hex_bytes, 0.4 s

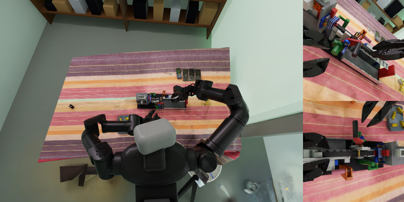R 156 1176 381, -50 86 1, 3 0 100, 22. L 14 1194 269, 36 67 65, 54 42 -73, 21. Camera 1286, -1 96 30, 100 2 0

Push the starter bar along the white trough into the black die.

7A57FA7CA7F5760804C3B800800800800800800C1A
